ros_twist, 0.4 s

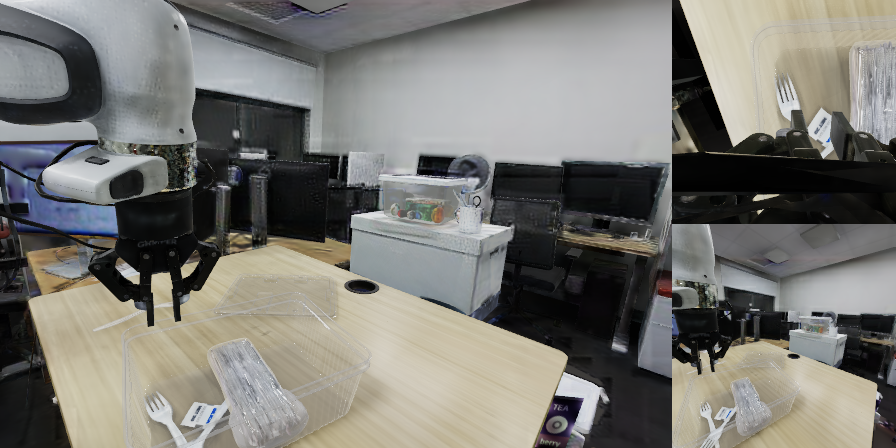R 320 -204 143, 7 15 -99, 91 -42 0, 25. Camera 141 -597 353, 79 57 -22, 59 -80 5

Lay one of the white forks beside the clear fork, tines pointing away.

twist: {linear: {x: -0.025, y: -0.107, z: -0.005}, angular: {x: 0.04, y: -0.04, z: -0.70}}
gripper: {position: 0.025}
